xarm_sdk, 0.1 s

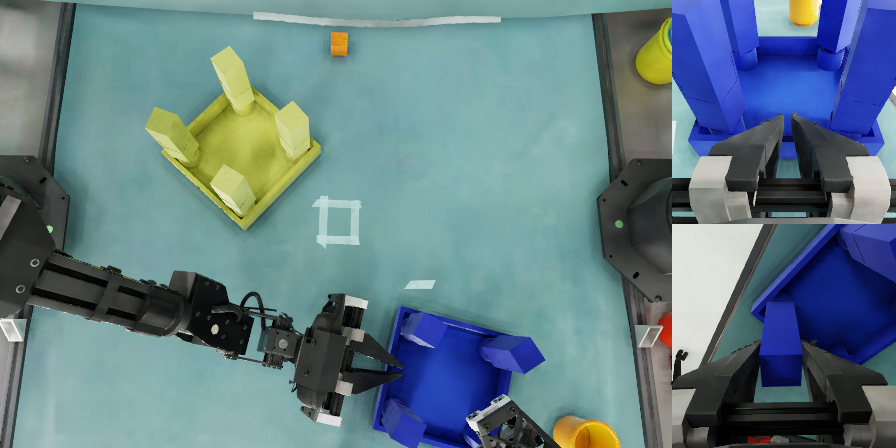R -271 -185 117, 2 0 -100, 87 50 1, 30. L -185 -71 41, -22 -92 -34, -97 23 0, 5. Camera -131 7 668, 21 -1 -98, 0 -100 1
right.set_servo_cartesian([-271.4, -184.6, 117.2, 179.2, 0.6, 120.0])
right.set_gripper_position(384)
left.set_servo_cartesian([-185.1, -71.4, 40.7, 179.4, -70.4, -103.0])
left.set_gripper_position(60)

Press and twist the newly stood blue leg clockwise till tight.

right.set_servo_cartesian([-266.1, -188.5, 103.1, 178.4, 2.4, 106.6])
right.set_gripper_position(250)
left.set_servo_cartesian([-182.0, -65.2, 27.1, 180.3, -68.3, -103.7])
left.set_gripper_position(59)
